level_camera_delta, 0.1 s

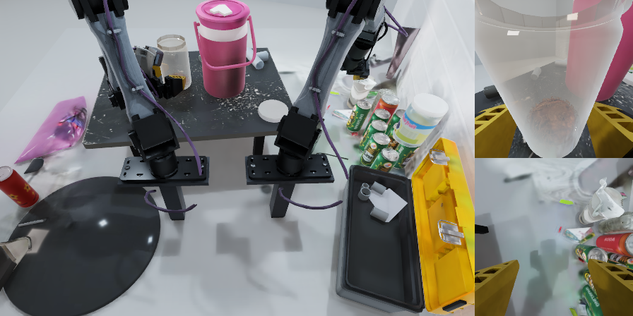R 364 525 824, 4 88 48, 99 2 -12, 92. L -189 484 750, 72 8 69, 69 -1 -72, 85. Camera 749, 2 76 64, 100 -2 0

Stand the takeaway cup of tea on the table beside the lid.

R543515520500522498501 L505502494496502497460
